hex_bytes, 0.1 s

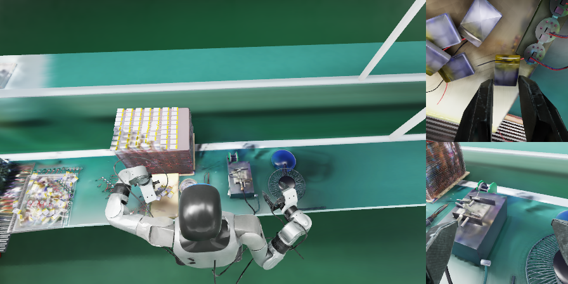R 247 892 300, -43 27 86, 90 5 44, 82. L -285 1018 338, 2 100 -3, -91 1 -41, 19. Camera 1073, 0 86 50, 100 0 0

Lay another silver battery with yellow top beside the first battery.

80080080080080080000080480C7CA7F580D7FCE7E
